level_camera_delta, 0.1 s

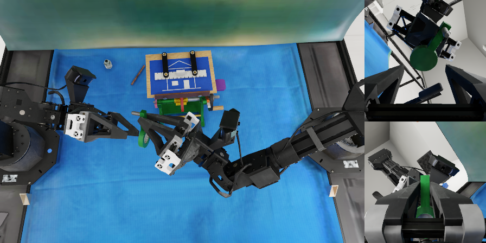R -68 476 186, -81 -28 52, 29 57 77, 12. L -118 516 176, 96 -13 -25, -22 -90 -37, 58. Camera 771, 0 93 36, 100 0 0

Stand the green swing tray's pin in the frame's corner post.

R500500500500500500488 L489503500500500500501
